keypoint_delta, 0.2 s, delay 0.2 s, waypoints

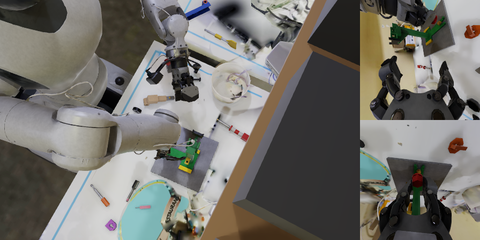R -48 1121 238, 0 100 0, 29 0 96, 24. L 15 1049 386, 15 42 -90, -39 86 34, 100. Camera 1199, 0 96 29, 100 0 0

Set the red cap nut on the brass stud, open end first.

R502514502508500523492500477 L499501500503496497502504502
